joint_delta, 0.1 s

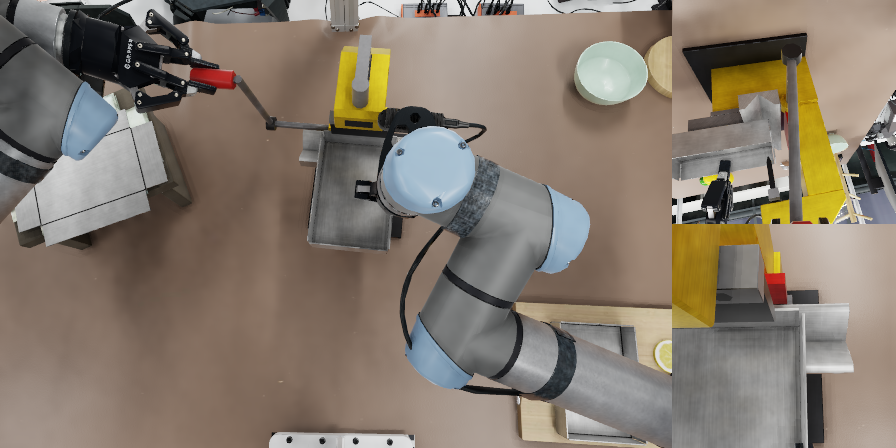R joints 36 -46 99 -98 104 71, 518 -94 179, 21 2 -98, -11 -99 -5, 3. L joints -64 -136 -82 2 -211 -19, 655 172 319, -2 -88 -48, 98 -12 17, 28. Camera 318 -35 833, 23 5 -97, 0 -100 -5

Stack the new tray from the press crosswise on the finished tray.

R480486543474485509497 L485514485488511484522
